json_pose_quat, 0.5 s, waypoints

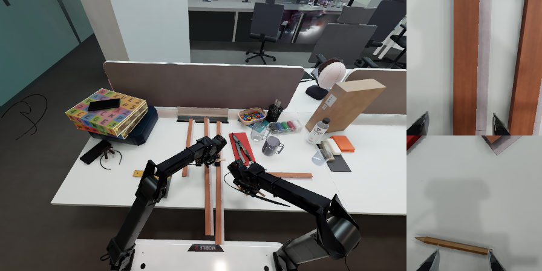R 288 -195 65, 36 -24 -90, -62 -79 -4, 38. L 403 -10 57, 30 2 -95, 3 -100 -1, 47. Camera -59 14 813, 66 0 -76, 2 -100 2
{"right": {"position": [0.288, -0.195, 0.065], "rotation": [0.054, 0.920, -0.322, 0.216], "gripper": 0.038}, "left": {"position": [0.403, -0.010, 0.057], "rotation": [0.007, -0.988, -0.013, -0.152], "gripper": 0.047}}

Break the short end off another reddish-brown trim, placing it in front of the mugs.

{"right": {"position": [0.236, -0.036, 0.062], "rotation": [0.006, 0.958, -0.032, 0.284], "gripper": 0.039}, "left": {"rotation": [0.007, -0.988, -0.012, -0.152], "gripper": 0.048}}
